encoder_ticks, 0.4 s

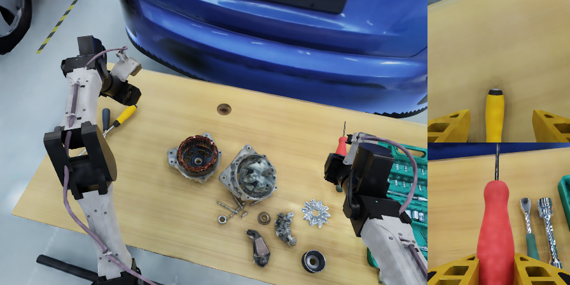R joints 6 87 56 -10 4 7, 427 -196 162, 75 2 -66, -3 -100 -6, 21. L joints 27 139 130 -58 17 41, 523 446 112, 47 -8 -88, -28 -96 -6, 49. Camera 47 37 824, 46 12 -88, 26 -97 0
2112,3039,2684,1932,2089,2130,21,2356,3631,3524,1394,2243,2514,49

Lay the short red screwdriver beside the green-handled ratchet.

2105,3095,2601,2018,2091,2093,0,2368,3698,3572,1394,2228,2534,48
